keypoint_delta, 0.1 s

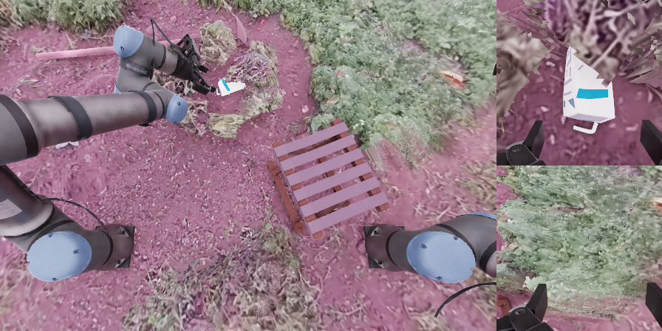R 533 350 289, 0 89 46, 100 1 -2, 88. L -148 667 514, 58 79 22, 36 0 -93, 87. Camera 760, -1 97 26, 100 1 0

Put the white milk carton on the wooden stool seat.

L510512504502500496498500504
